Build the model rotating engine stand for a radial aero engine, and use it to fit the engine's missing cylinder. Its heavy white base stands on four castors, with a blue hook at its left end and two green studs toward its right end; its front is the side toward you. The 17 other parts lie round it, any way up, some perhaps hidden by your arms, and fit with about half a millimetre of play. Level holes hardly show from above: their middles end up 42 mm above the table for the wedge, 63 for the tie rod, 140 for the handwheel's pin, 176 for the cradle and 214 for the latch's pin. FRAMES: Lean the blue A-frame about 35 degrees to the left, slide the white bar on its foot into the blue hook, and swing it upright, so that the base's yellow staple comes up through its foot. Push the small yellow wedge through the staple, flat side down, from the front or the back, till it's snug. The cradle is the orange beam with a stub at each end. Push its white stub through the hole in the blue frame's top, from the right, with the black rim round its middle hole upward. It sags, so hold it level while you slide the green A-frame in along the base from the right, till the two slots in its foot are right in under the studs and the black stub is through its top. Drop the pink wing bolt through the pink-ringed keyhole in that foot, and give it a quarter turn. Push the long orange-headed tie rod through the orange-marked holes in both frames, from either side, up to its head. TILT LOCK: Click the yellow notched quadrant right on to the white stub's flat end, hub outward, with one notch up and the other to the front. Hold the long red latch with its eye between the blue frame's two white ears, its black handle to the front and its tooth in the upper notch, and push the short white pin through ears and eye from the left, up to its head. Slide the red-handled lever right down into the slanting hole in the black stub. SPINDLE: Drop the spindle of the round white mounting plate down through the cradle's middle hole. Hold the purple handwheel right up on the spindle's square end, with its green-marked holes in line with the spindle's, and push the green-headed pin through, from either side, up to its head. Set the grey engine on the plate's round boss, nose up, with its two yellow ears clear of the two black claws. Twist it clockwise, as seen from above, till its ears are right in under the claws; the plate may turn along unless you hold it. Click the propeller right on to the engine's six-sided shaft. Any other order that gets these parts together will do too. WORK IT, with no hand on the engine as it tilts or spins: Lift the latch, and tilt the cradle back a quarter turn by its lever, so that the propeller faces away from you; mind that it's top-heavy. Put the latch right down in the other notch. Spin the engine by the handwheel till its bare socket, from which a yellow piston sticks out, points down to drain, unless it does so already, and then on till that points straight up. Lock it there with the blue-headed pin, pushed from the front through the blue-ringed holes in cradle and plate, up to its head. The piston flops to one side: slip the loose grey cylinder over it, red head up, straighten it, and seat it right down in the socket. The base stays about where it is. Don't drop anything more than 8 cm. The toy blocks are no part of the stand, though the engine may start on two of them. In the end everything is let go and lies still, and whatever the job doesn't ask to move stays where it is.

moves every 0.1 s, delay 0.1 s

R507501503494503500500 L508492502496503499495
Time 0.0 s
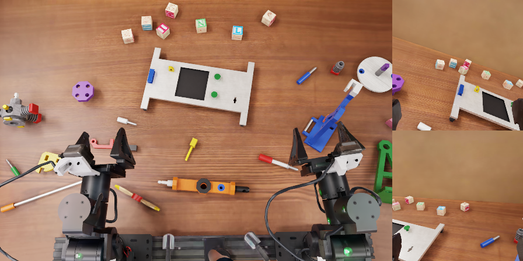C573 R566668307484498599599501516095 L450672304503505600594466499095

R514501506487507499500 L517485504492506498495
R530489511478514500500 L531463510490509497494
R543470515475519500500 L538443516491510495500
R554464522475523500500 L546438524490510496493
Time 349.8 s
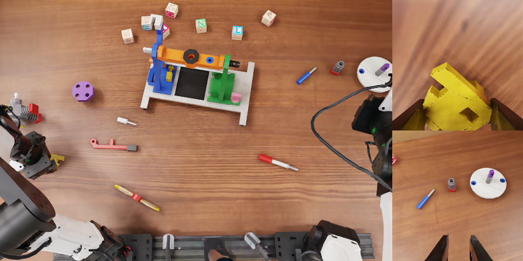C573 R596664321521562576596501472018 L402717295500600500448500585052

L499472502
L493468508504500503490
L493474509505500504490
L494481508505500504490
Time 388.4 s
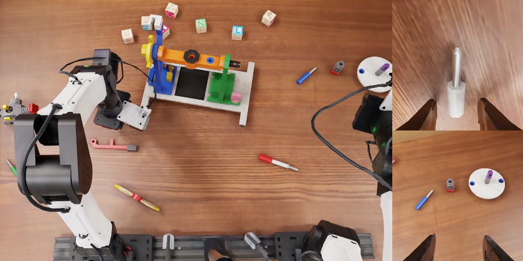C573 R597664321522562575596500471039 L446720326500600499471499404036

L501500501500500500463
L501500500500500500487
L501500500500501500488
L501500500500501500488
hold
L501489500
L501478499
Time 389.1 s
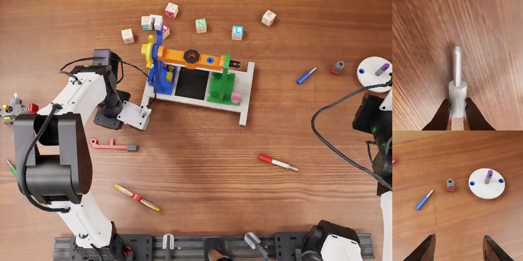C573 R597664321522562575596500471039 L446720326500600499471499404012

L500472502
L500467511505500500490
L500471514507500500490
L500476513507500500490
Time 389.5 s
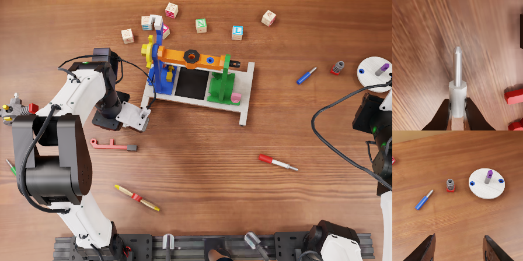C573 R597664321522562575596500471039 L447716324500600494471495404012

L500482510506500500490
L500483509505500500490
L500483510506500500490
L500483510506500500490
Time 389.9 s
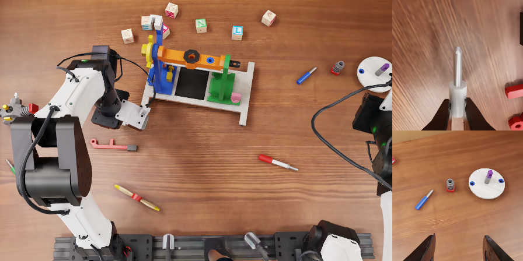C573 R597664321522562575596500471039 L447715325500600495471495404012

L500486508505500500490
L500492505503500500490
L500497502
hold
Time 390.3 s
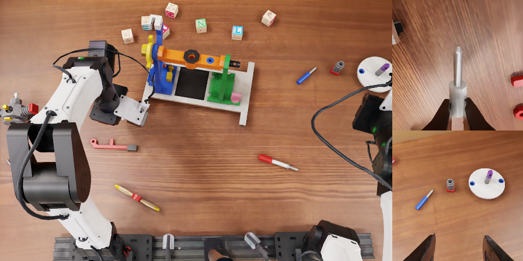C573 R597664321522562575596500471039 L447711327500600500471499404012

hold
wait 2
R488497500499494500500 L497490500502495500490
R476494501498489500500 L494479500504490500490
R458494513498479499500 L488466503511475499490
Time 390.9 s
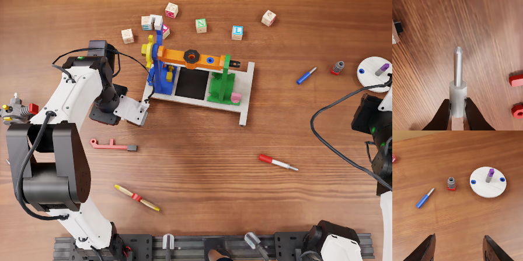C573 R594665320519564574597500475039 L447709326500600500473500404012

R446491527500472498500 L482458506517461497490
R436500533498468498500 L477458503520449494490
R432505534498466497500 L474465497520443491490
R429508529499466497500 L474472490519440486490
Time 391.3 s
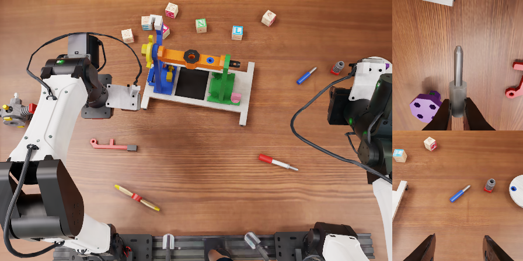C573 R574667329495568574600499507039 L441692329498597524514524404012

R427509525499466498500 L474475488520439483490
R425511518499467498500 L474475486521440479490
R424511514500467498500 L475475485522441476490
R423513506501467498500 L476475483523443473490
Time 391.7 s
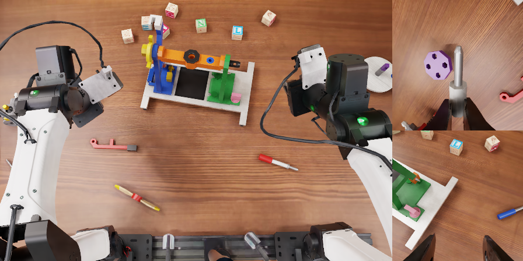C573 R549673336471571564591499542039 L434679327491587548567541438012

R423514502501467499500 L477476483525445470490
R423516495501467499500 L479478481525448468490
R423517491501468499500 L481479479525451466490
R424518484501468500500 L484484481523459468490
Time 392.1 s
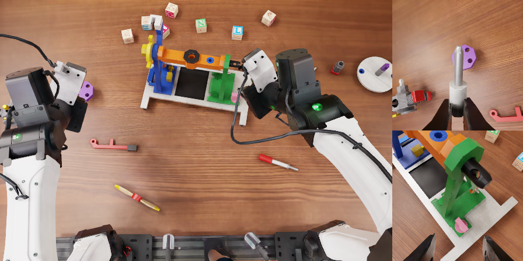C573 R523681334452573549571499571039 L427667321482572567595530494012

R425519481501469500500 L486489484520465471490
R428520475501469501500 L490497488514475477490
R428521472501470501500 L493503491510482482490
R430523467501470501500 L494508495505489488490
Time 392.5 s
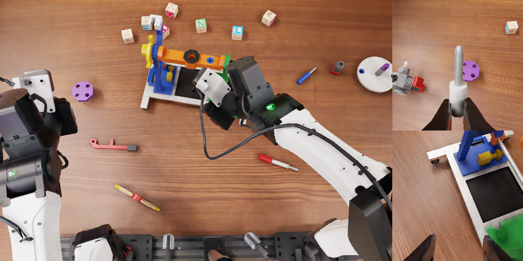C573 R499691325440574530544500590039 L424660317475561576596506526012

R431525464501471502500 L495511498501493492490
R435527463501473502500 L496512500499496495490
R438529463500475502500 L497512500498498496490
R446528471500480502500 L497512500498498497490
